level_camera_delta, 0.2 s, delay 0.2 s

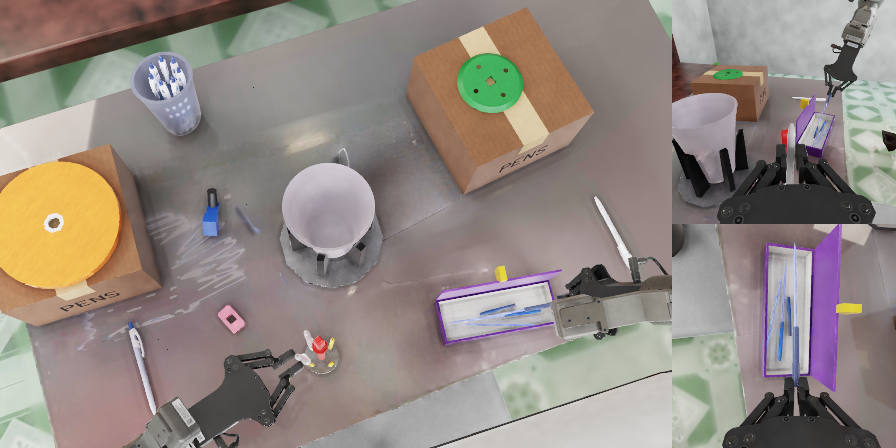R 301 951 172, -44 89 15, -21 -26 94, 4. L -50 859 86, 83 1 56, 56 1 -83, 9. Camera 1045, 0 96 28, 100 0 0

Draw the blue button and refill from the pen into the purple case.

R499524499502500500496 L501506500500500500491
